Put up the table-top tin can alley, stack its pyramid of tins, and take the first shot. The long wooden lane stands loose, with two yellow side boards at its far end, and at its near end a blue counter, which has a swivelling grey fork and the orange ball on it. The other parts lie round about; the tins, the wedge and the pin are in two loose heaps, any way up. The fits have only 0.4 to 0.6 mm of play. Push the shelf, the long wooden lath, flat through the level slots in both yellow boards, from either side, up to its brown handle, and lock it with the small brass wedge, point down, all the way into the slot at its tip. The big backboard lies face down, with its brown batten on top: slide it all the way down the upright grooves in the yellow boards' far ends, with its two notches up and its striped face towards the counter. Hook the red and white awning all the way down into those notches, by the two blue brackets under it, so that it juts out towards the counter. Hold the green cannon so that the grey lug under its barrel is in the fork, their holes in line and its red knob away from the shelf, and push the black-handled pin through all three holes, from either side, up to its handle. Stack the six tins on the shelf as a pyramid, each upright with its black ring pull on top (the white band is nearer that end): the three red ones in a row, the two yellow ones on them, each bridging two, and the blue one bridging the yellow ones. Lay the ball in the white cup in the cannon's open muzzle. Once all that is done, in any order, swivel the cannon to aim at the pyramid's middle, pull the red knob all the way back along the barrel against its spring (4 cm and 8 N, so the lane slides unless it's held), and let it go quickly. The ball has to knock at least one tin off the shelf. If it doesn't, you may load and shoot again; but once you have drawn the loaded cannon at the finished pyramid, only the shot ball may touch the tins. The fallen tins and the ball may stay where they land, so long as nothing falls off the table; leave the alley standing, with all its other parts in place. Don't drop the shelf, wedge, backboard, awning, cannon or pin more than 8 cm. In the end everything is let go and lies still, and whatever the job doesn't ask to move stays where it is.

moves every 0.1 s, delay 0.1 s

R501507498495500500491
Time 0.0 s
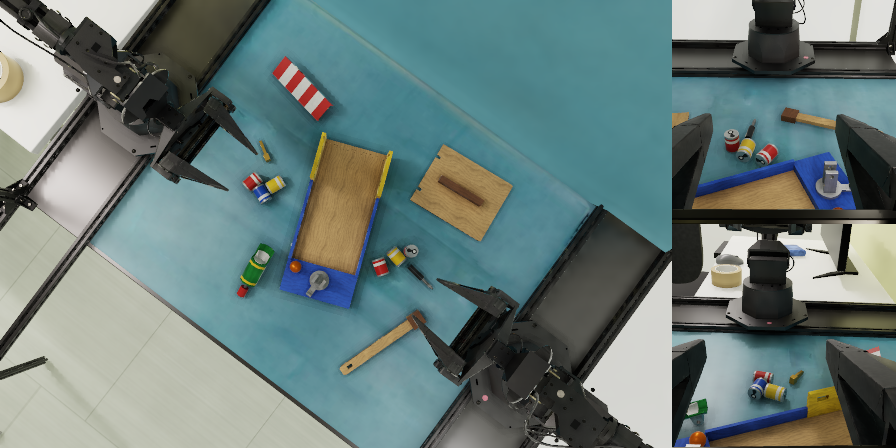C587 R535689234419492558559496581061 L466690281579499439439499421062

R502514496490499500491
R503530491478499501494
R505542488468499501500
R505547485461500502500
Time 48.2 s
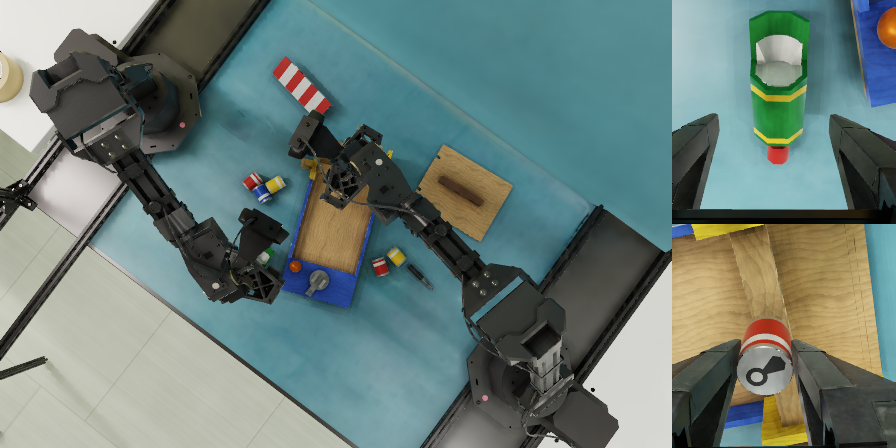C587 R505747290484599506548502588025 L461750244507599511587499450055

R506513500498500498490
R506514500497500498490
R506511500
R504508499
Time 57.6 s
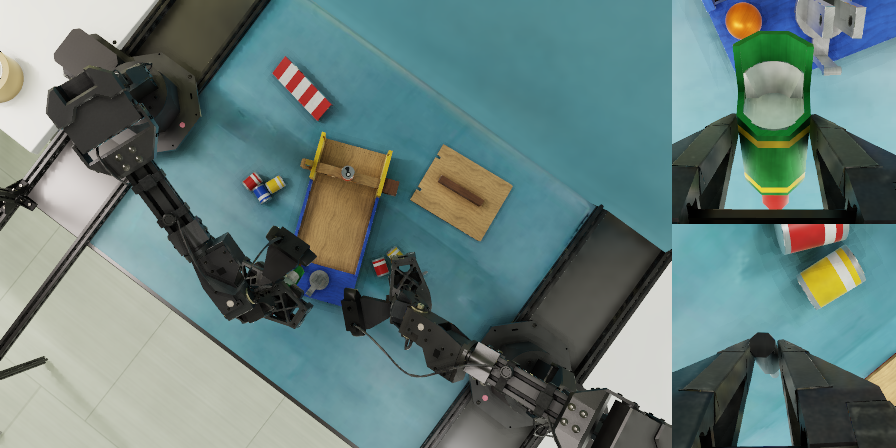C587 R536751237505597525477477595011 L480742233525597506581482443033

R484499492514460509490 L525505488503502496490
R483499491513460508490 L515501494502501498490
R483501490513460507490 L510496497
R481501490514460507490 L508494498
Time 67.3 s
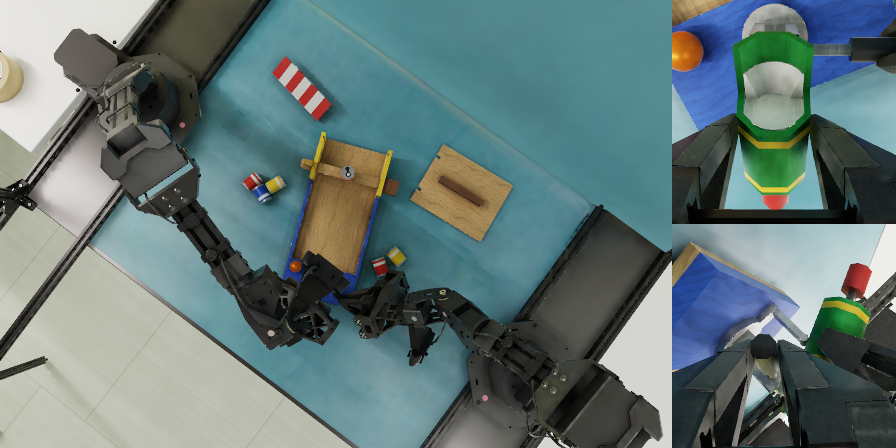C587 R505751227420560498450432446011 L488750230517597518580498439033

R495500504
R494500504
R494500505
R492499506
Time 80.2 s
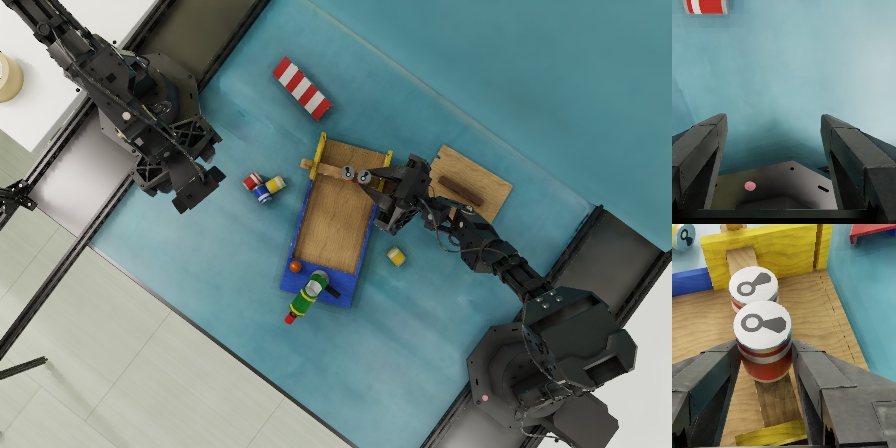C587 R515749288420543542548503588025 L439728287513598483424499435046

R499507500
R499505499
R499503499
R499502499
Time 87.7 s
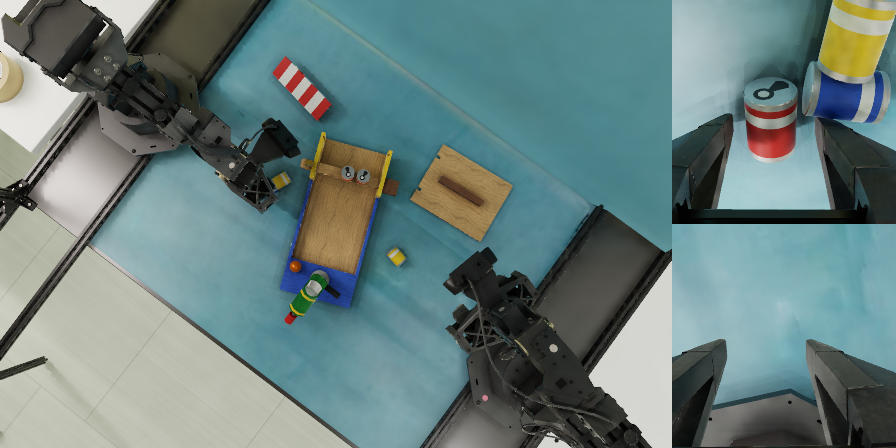C587 R562728230486598514578502563040 L458765287501600499565499424039

L502502504
L500503502
L498503501
L499503501
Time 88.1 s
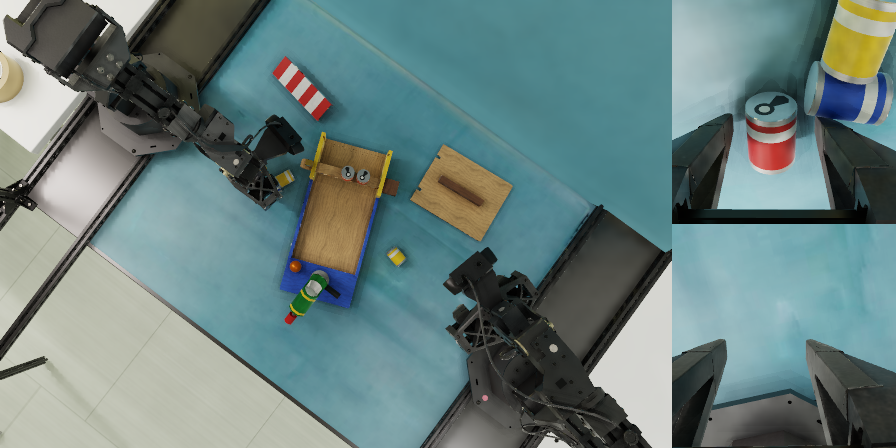C587 R562728230486598514578502563040 L459765288501600499565499424039

L498503501
L499502501
hold
hold
L499501501501500500460
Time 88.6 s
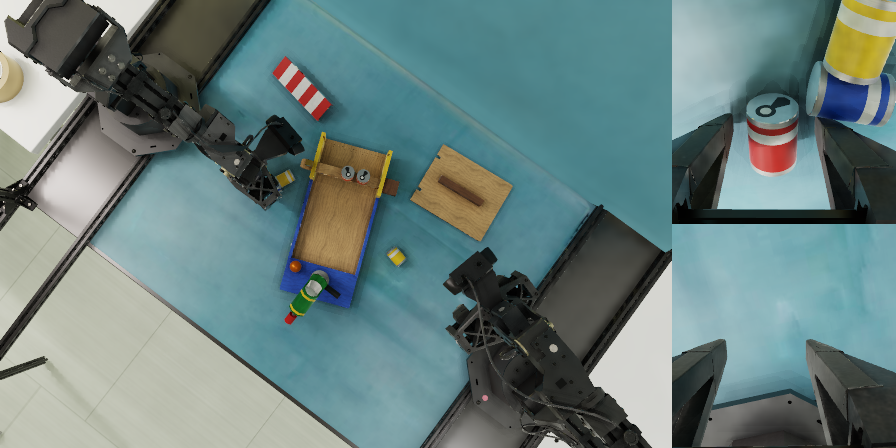C587 R562728230486598514578502563040 L459766289501600500565499424039

L499501500501500500460
L499500500500500500475
L499500500500500500477
L499500500500500500477
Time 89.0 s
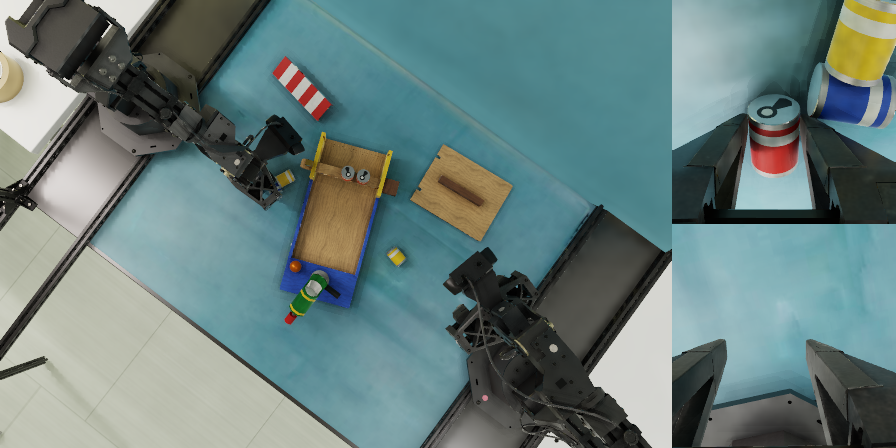C587 R562728230486598514578502563040 L459766289501600500565499424023

L499500499500500500477
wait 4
L500491500
L500482500
L493476501498495497490
L487474501496490495490
L473493506499486498490
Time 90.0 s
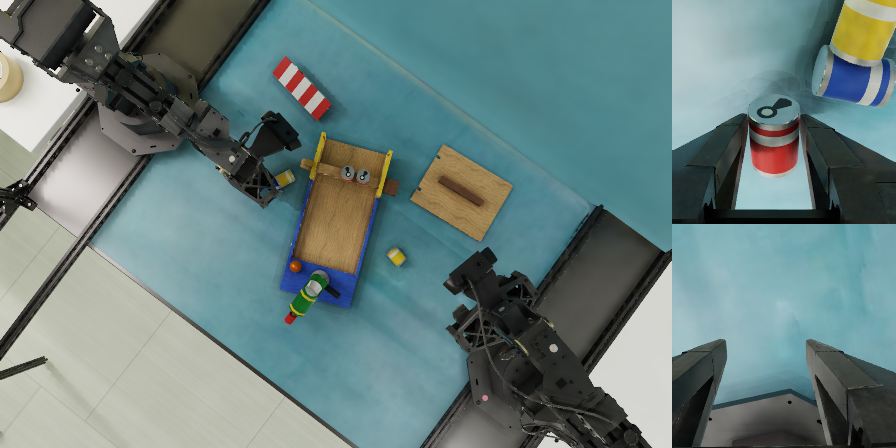C587 R562728230486598514578502563040 L458761289502600499569498427023

L463511509502483503490
L473513507503489503490
L487506504501497501490
L496502503
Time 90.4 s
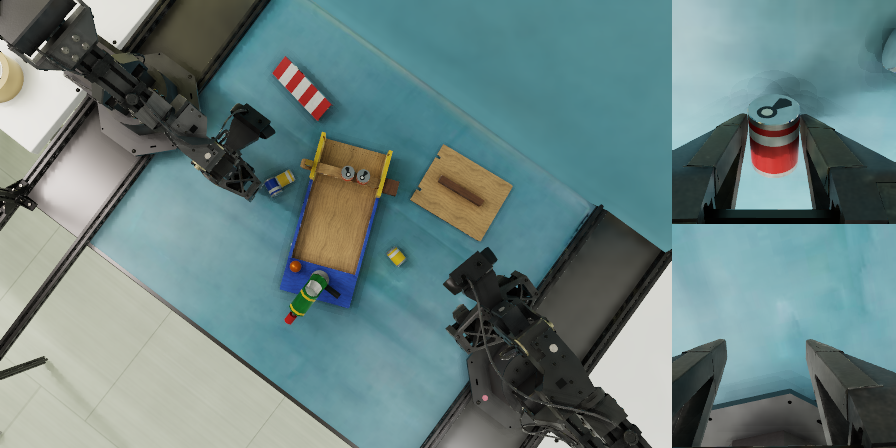C587 R562728230486598514578502563040 L449762290501600500580499440023

L498500503
L498500503
L499500502
L499500502
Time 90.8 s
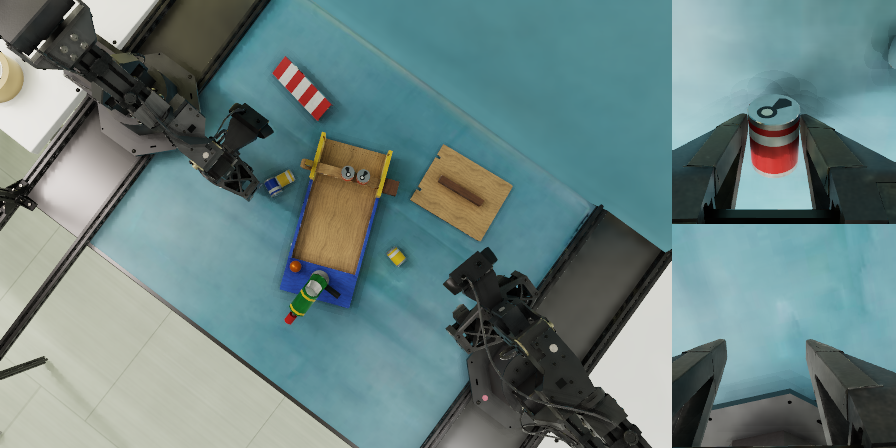C587 R562728230486598515578502563040 L448762291501600500580499440023

L499500502
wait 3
L500504501
L501507501
L500510501
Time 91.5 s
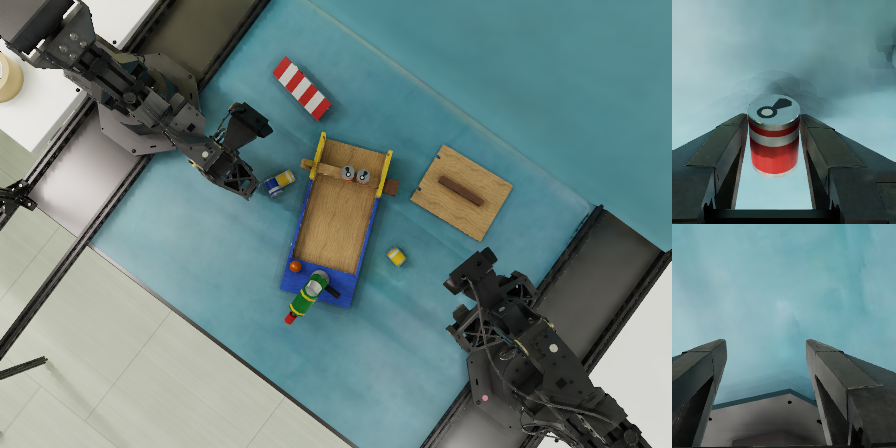C587 R562728230486598515578502563040 L448762291501600500580499439023

L500511501
L500508500
L499506501
L500503500
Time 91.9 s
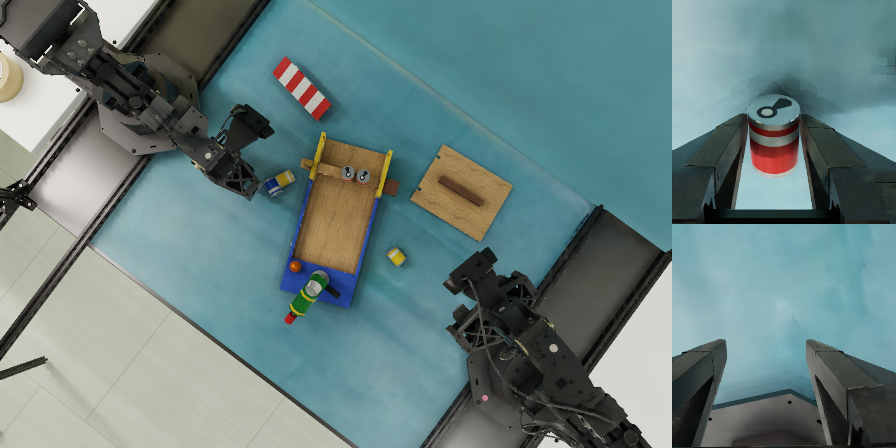C587 R562728230486598515578502563040 L448765291502600500580498439023

L499502501
L499502501
hold
hold
hold
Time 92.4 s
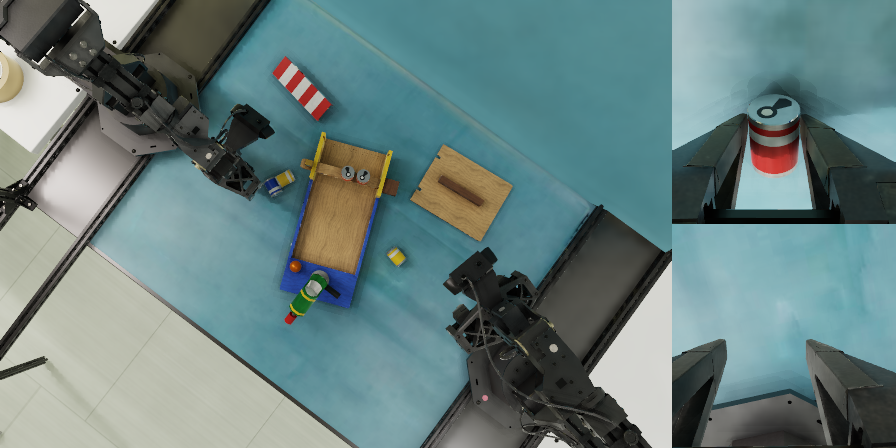C587 R562728230486598515578502563040 L448765291501600500580499440023

L500500500500499501514
L500500499500499500514
L500500500500500500512
hold
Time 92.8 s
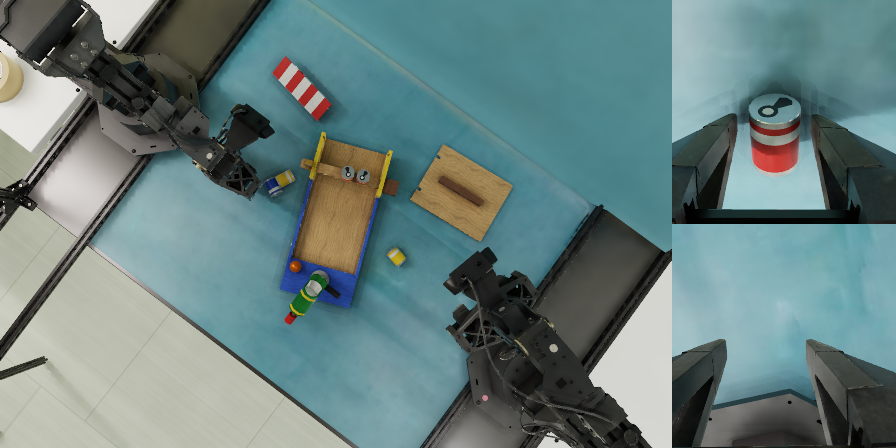C587 R562728230486598515578502563040 L448766291501600500580499440036

hold
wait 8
L500491500
L500482500
L501473499498500503500
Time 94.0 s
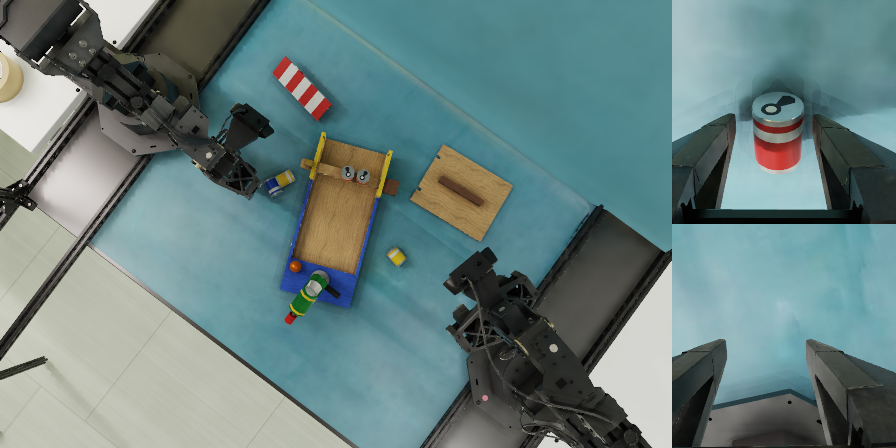C587 R562728230486598515578502563040 L448764292500600500580500440037

L503468497496500507500
L504473495488500514511
L503481495482499519511
L503487494476496521506
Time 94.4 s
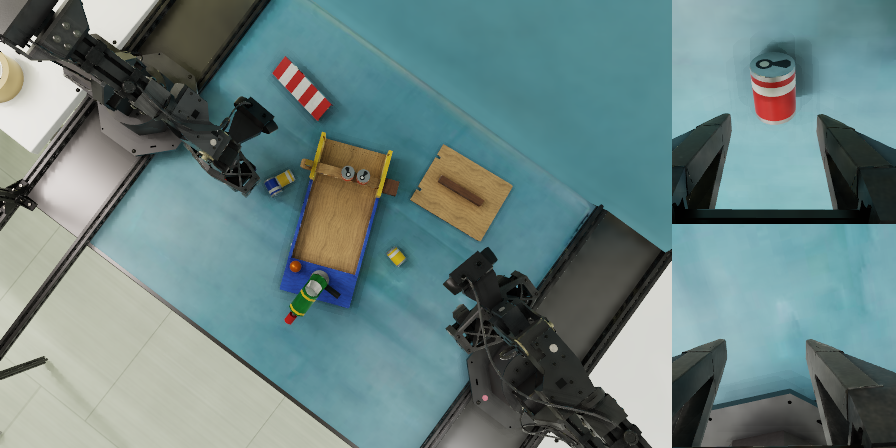C587 R562728230486598515578502563040 L446756292487599493577506436044

L503490493472495521500
L503492493473493518500
L504493493474492514500
L505495494481493509500
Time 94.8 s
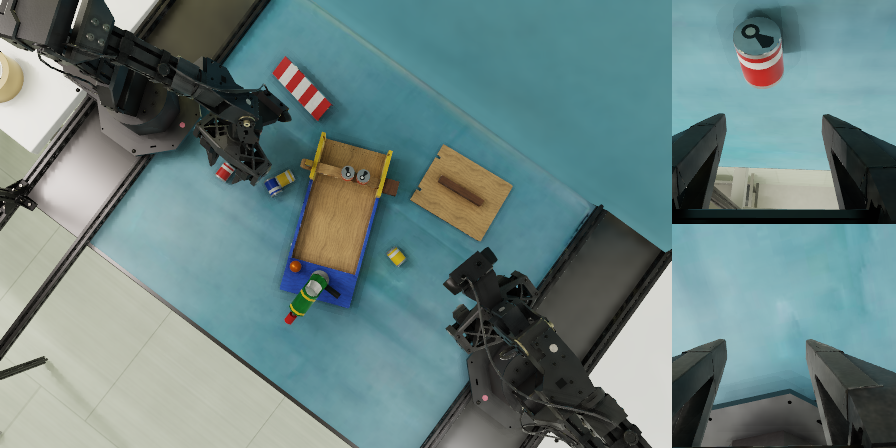C587 R562728230486598515578502563040 L446753291465586463577504436047

L505496495487494506500
L504498496494496503500
L504498498497498501500
L503498499
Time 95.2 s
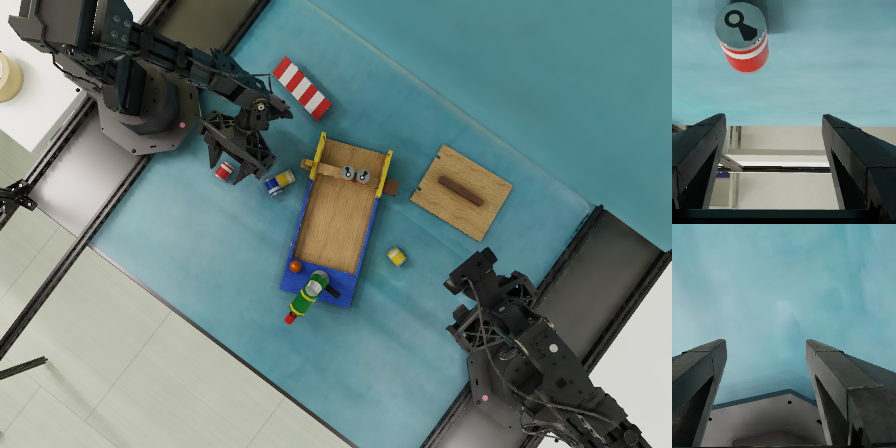C587 R562728230486598515578502563040 L446753290461578450579501439047

L503499499
L503499499
L503498499
L503499499
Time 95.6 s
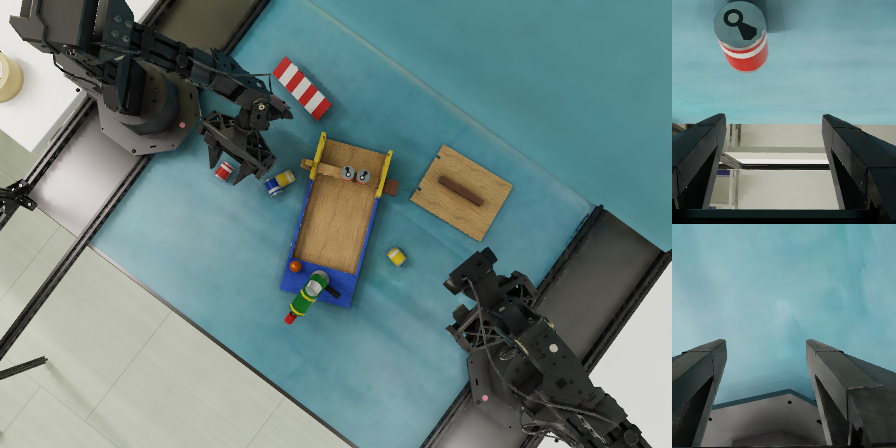C587 R562728230486598515578502563040 L446753290461577450580501439047

L503499499
L502499500
L501499500
hold
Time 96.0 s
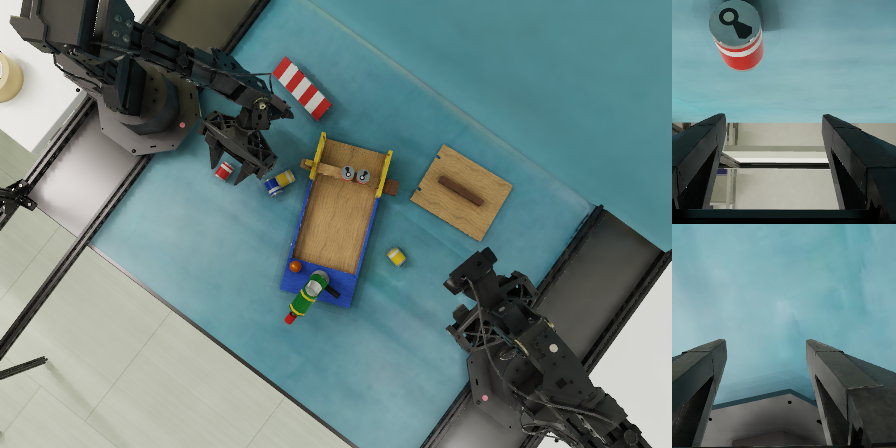C587 R562728230486598515578502563040 L447752290462577449580500440047

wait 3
L498503502
L496505504
L490513508500498500500
L483519511
L485526509
L489530505
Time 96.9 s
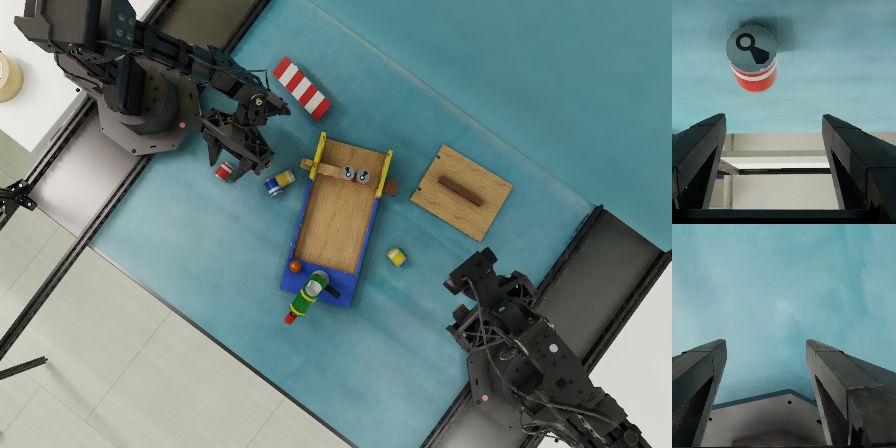C587 R562728230486598515578502563040 L445756292463577448581499441047

L492526502
L493520502
L494511501
L494505501
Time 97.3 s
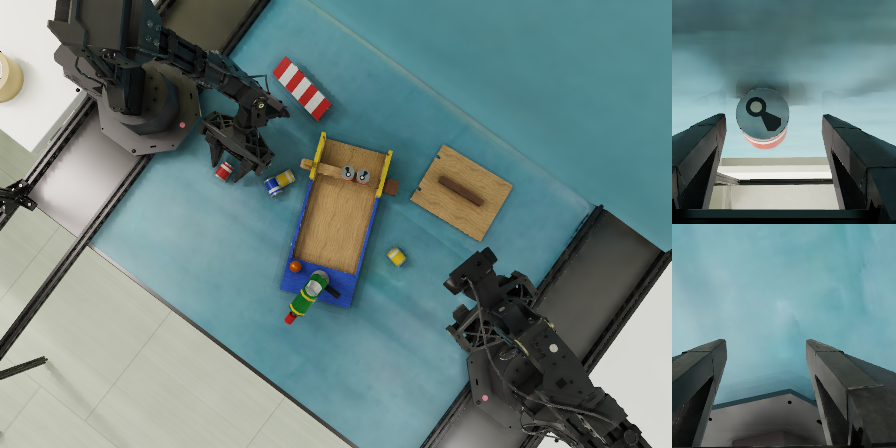C587 R562728230486598515578502563040 L445764293464577448581499441047

L493502501
L494502501
L493502501
L496501501
L497500501
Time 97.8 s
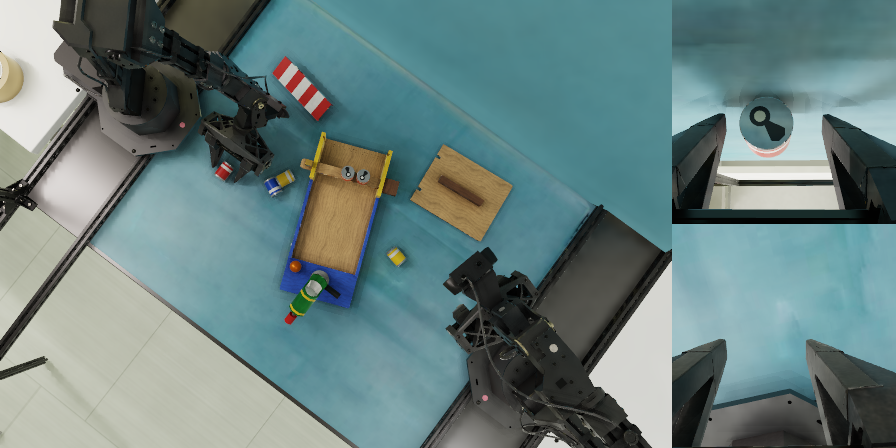C587 R562728230486598515578502563040 L444765293463577448581499441047

L498500500
L499500500500500500460
L499500500500500500460
L500500500501500500467
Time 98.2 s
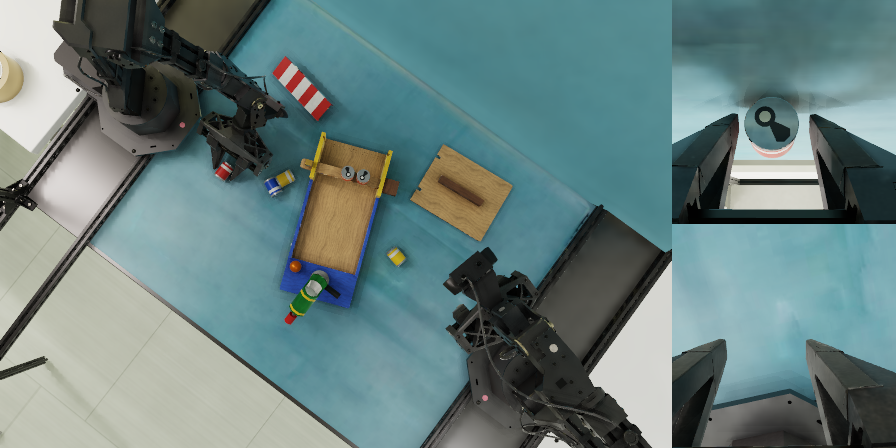C587 R562728230486598515578502563040 L443765293463577448581500442029

L500500500500500500476
L500500500500500500476
L500500500500500500476
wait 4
R487510508491498494508 L500495500
R474520516482496487508 L501491500
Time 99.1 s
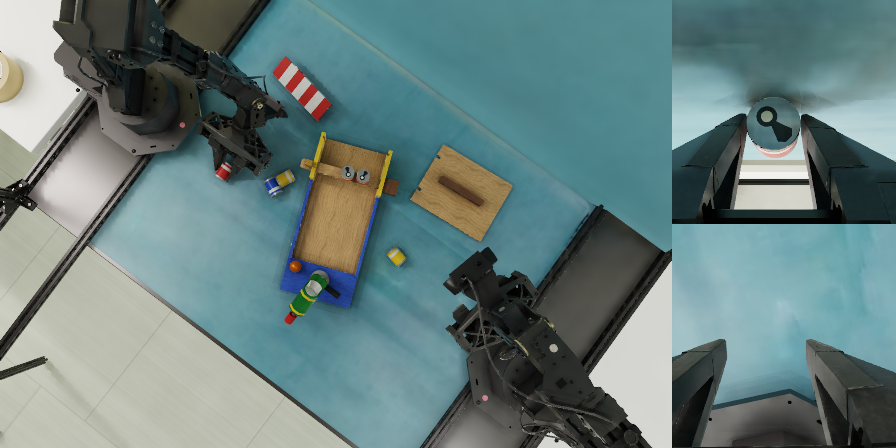C587 R562728231487598513578502563042 L443765293463577448581500442024

R463527522478495483500 L502481500500500494490
R457528524478495483500 L505474499499501487490
R455529525480497484500 L509471499499502474490
R454529525483498485500 L514471499499504463490
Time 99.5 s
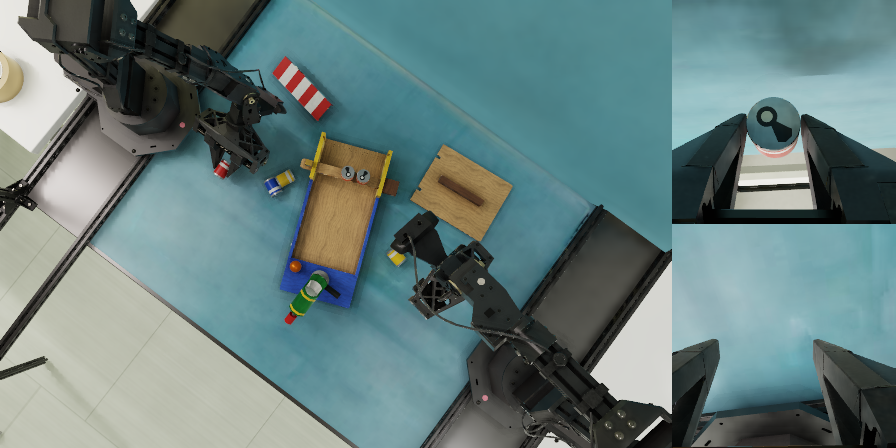C587 R550738239507599488575503566048 L444759293471581448580491441024

R460535522484499485500 L522473498500505457490
R465539519484500485500 L527475497501506456490
R479524510489501490500 L536476498503507456490
R491508503495500495500 L543475498506508457490
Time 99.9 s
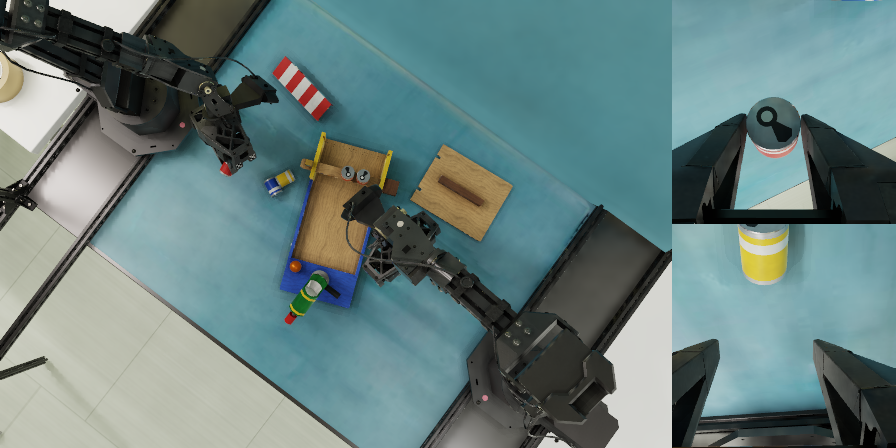C587 R537752246525591468575503566048 L451749293511586449562454436024

R496497500 L552476498510508458490
R498494499 L559477497514508459490
R499494499 L567480497519508463490
R498494499 L574480497522506466490
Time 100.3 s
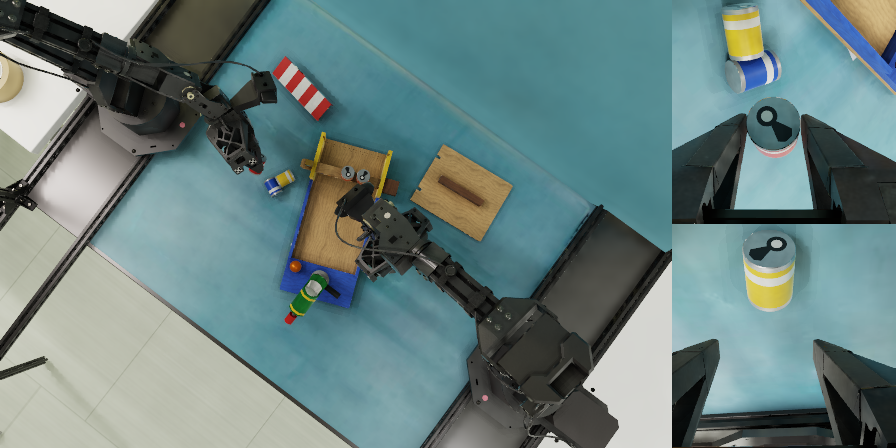C587 R535754247528589465575502566048 L468743293547577458527442423024

R499494500 L574487497526505471490
R499495500 L573493497529504474490
R499495501 L559504496534505479490
R499496500 L545513498537503483490
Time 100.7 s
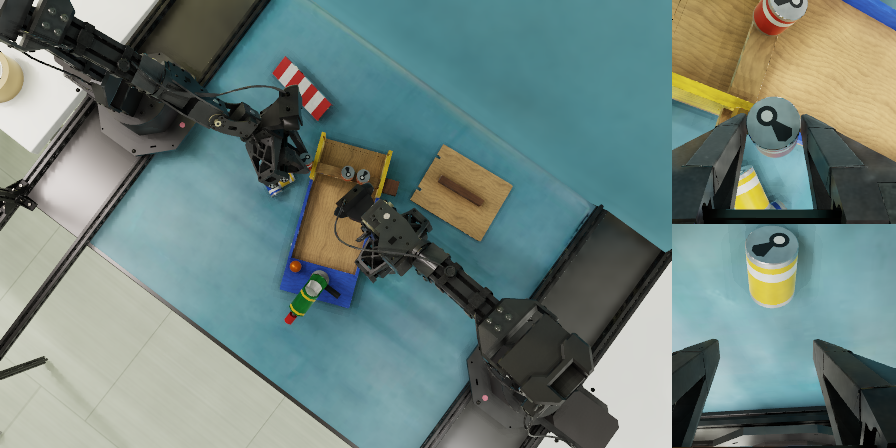C587 R535754246528589465575502566048 L491742293569569477503466406024

R499498500 L528514497527501490490
L518510497518501494490
L512502497508500496490
L508496496503500497490
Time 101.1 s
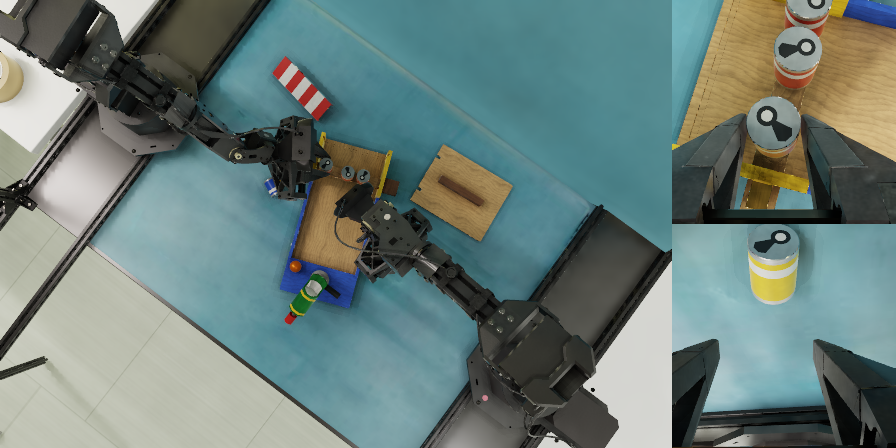C587 R535753246528590466575502566048 L499748294575566497498497400024

L507493495501501497490
L507493495500501497490
L507493495500501497490
L507493495
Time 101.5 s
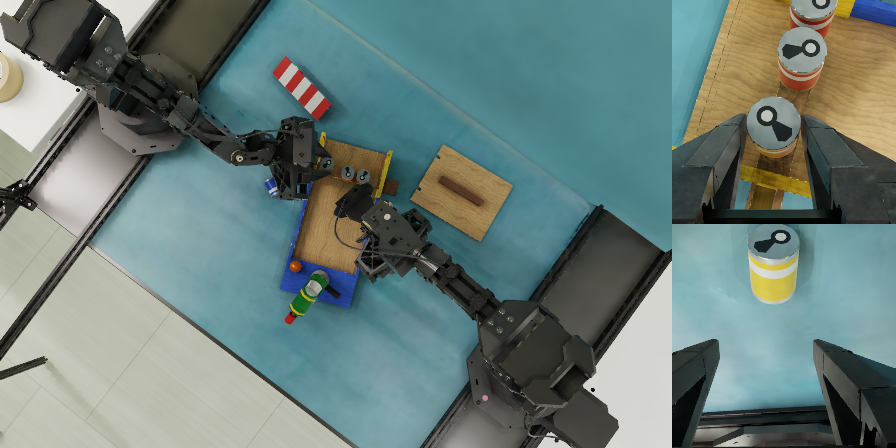C587 R535753246528590466575502566048 L500748294576565498498499400024

L505494496
L503497497
L501499499
hold
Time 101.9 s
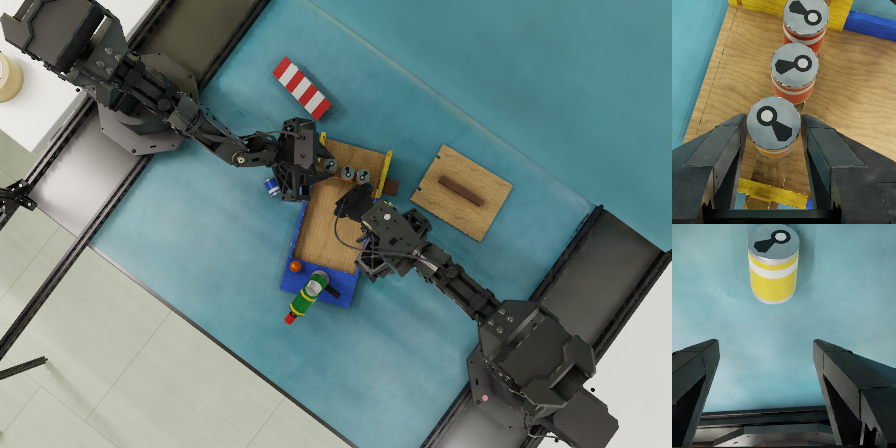C587 R535753246528590466575502566048 L501747293577564498498499400024

hold
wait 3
R500504500 L503503499500500499490
R500507500 L506506498500500498490
R500517499 L506509498
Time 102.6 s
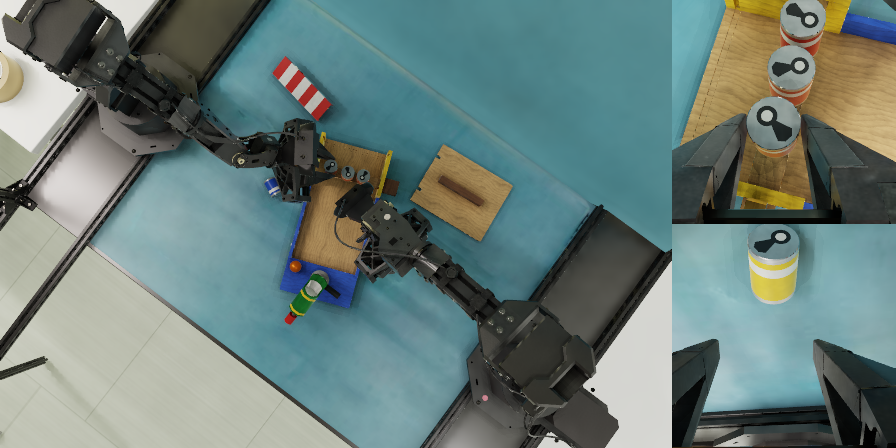C587 R535753247527590466575502566048 L502747292577563497498498400024

R501526499 L504509499
R503533497 L502506500
R504534496 L501504500
R504528496
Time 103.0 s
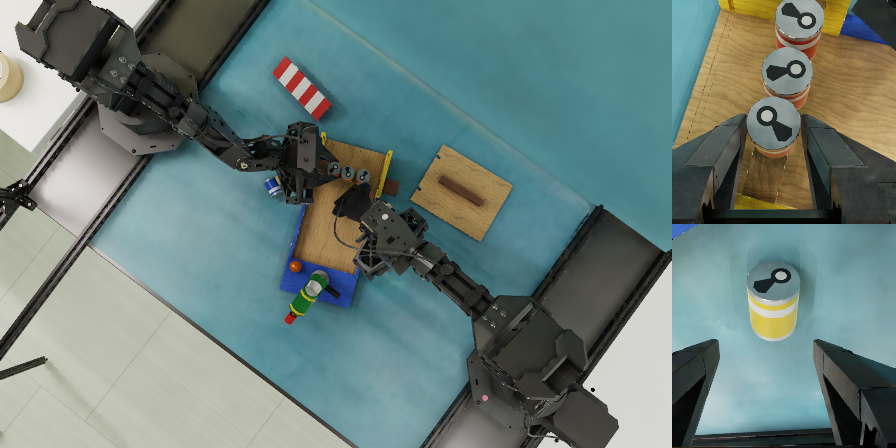C587 R534759248526591467575502566048 L503750292578562497498499400024

R505522496
R505514495
R505510495
R505508495
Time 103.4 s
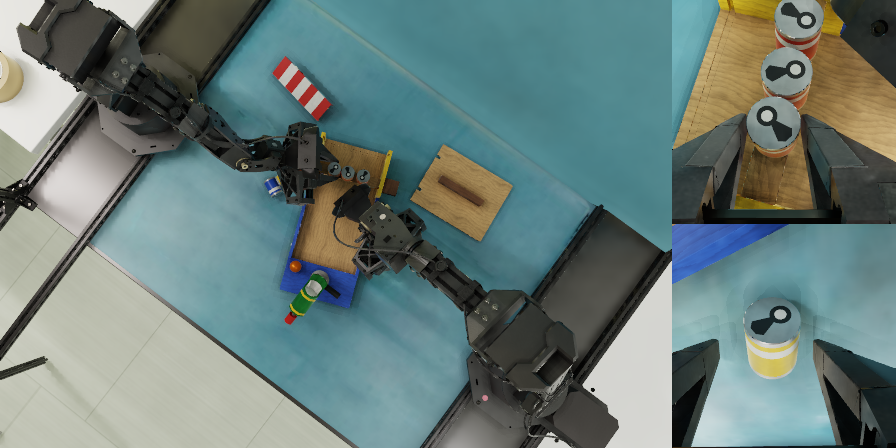C587 R534763248526591467575502566048 L503750292578562498498499400024

R505508495
R505508495
R505508495
R503505497
R502503498
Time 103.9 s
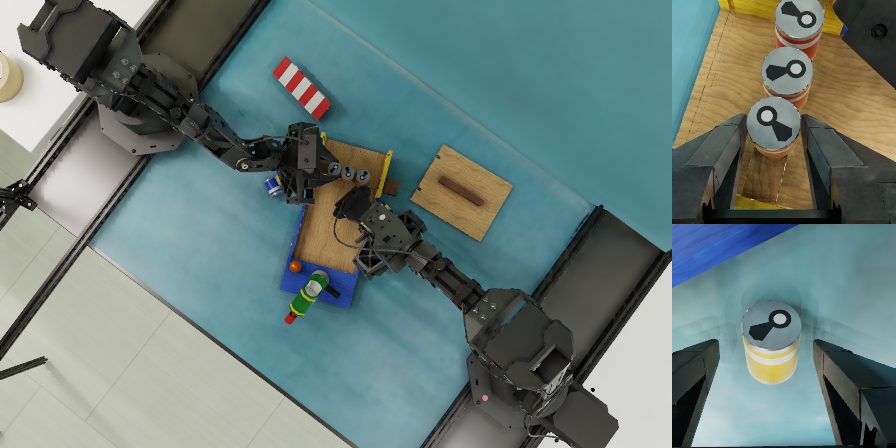C587 R535765247527590466575502566048 L503750292578563498498499400024

R501502499500501500460 L500499500500500499516
R501501499500501500460 L500500501500500499516
R501501500500500500466 L500500500501500500513
R501500500500500500476
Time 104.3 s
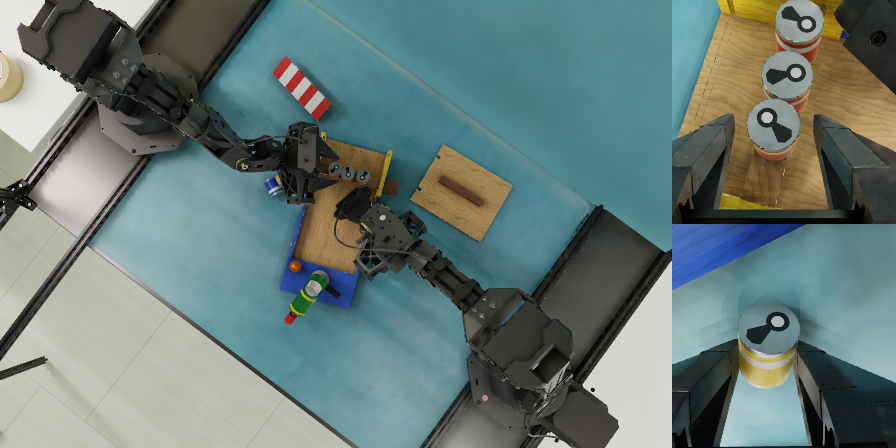C587 R535765246527590466575502566025 L504750292579562498498499400038

R501500500500500500476
R501500500500500500476
hold
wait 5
R500496500 L495491500
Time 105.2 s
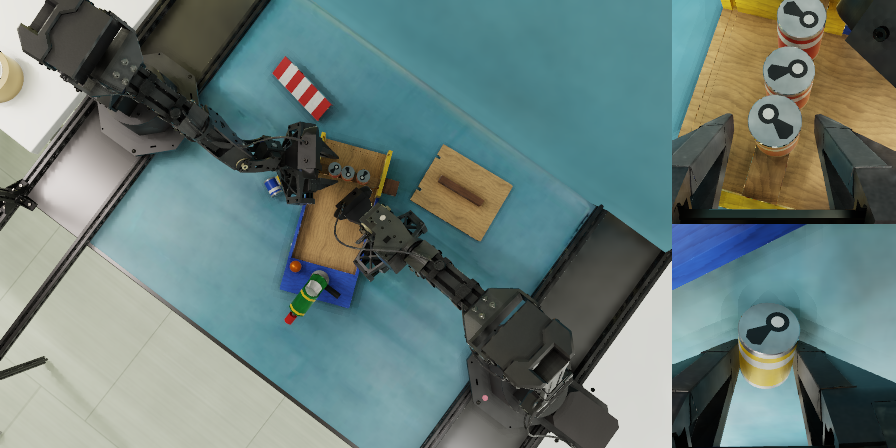C587 R535766246527590466575502566025 L503750292578562498498499400039

R501492500 L490483500
R499481501504499502490 L484465501493503499500
R498470503508498504490 L478455503487505498500
R494462509521495510490 L472458509483509502500
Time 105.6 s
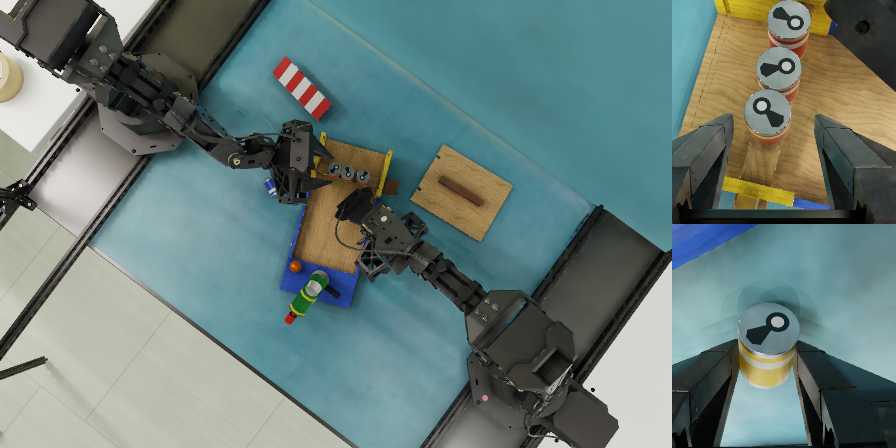C587 R536763246527590467575502566025 L500742291578562493494496400039

R491460514532493515490 L467468515481513506500
R486461521538492519490 L469480514485512508500
R489474516525494514490 L471492514493508510500
R488475520524494514490 L464498514497510514500
